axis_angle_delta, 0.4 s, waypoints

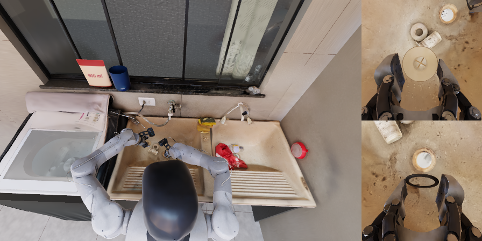R 535 55 97, 38 33 -86, 65 -76 -1, 49. L 563 214 200, 36 -37 -86, -86 -48 -15, 55. Camera -86 -35 1292, 63 -1 -78, 3 -100 3

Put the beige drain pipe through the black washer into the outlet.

right position: 0.6 0.4 -2.2; rotation: -0.63 0.63 -0.45 1.9; gripper: 3.8
left position: 0.0 0.0 0.0; gripper: 4.0
